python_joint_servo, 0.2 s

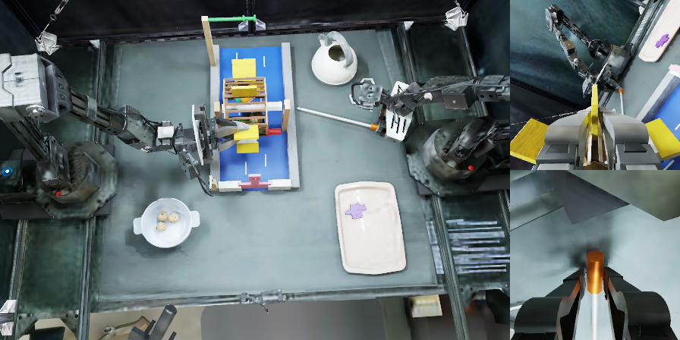R joints -41 -24 72 12 29 -30, 99 -320 16, 8 24 -97, -94 33 0, 16. L joints 11 10 59 12 -71 62, 50 37 156, -1 -100 0, -42 0 -91, 6. Camera -316 27 970, 32 -1 -95, -6 -100 -1
right.servo_j([-0.715, -0.424, 1.252, 0.204, 0.498, -0.527])
right.gripper.move(0.016)
left.servo_j([0.195, 0.174, 1.029, 0.203, -1.238, 1.082])
left.gripper.move(0.006)

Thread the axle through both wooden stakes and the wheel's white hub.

right.servo_j([-0.712, -0.485, 1.228, 0.177, 0.580, -0.496])
right.gripper.move(0.003)
left.gripper.move(0.000)
